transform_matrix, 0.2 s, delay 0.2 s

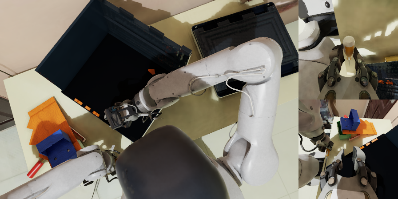R 329 68 202, 8 86 -50, 100 -9 0, 25. L 195 138 57, -13 -14 -98, 98 -14 -11, 25. Camera 169 -7 1166, 16 -10 -98, -51 -86 0
right matrix: 0.042 0.996 0.077 0.329 0.496 -0.088 0.864 0.068 0.868 0.002 -0.497 0.202; gripper: 0.025
left matrix: 0.117 0.984 -0.132 0.195 0.981 -0.135 -0.141 0.138 -0.156 -0.113 -0.981 0.057; gripper: 0.025

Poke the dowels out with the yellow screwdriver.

right matrix: 0.043 0.996 0.078 0.329 0.495 -0.089 0.865 0.068 0.868 0.001 -0.497 0.202; gripper: 0.026
left matrix: 0.523 0.852 0.014 0.259 0.852 -0.523 -0.034 0.214 -0.022 0.029 -0.999 0.142; gripper: 0.000
